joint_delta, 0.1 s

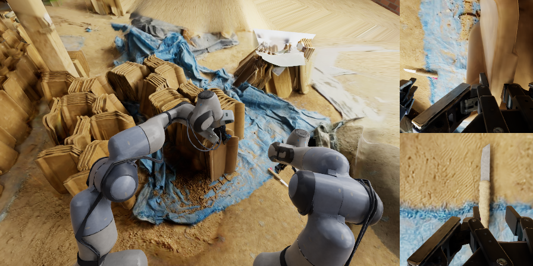R joints -20 20 4 -120 -2 140 -53, 558 -464 87, -1 -1 -100, -63 77 0, 39. L joints 13 36 -57 -85 19 119 0, 602 -105 295, 4 -29 -96, 69 70 -18, 18. Camera -52 -12 1113, 66 4 -75, 4 -100 -1

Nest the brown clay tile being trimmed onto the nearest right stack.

R500500500500500500500501 L495500503512501478500506
